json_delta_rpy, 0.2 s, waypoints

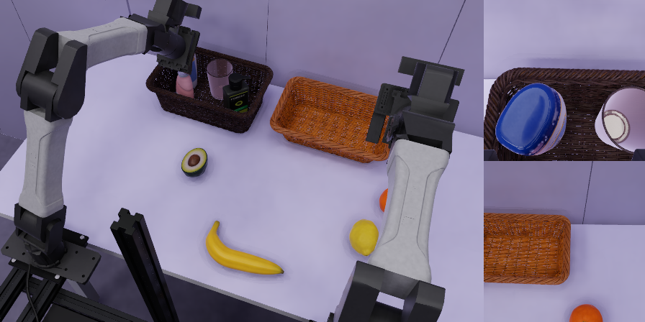R 341 -297 287, 76 2 -65, 3 -100 0, 74. L 523 234 122, 65 1 -76, 0 -100 -1, 28. Camera -271 -223 982, 55 21 -81, 35 -94 -1

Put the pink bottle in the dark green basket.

{"right": {"position": {"x": -0.2, "y": 0.0, "z": -0.4}, "rotation": {"roll": 0.0, "pitch": 0.1, "yaw": 0.0}}, "left": {"position": {"x": 4.6, "y": -2.2, "z": -7.4}, "rotation": {"roll": -0.2, "pitch": -3.0, "yaw": 1.2}, "grip": 0.00}}
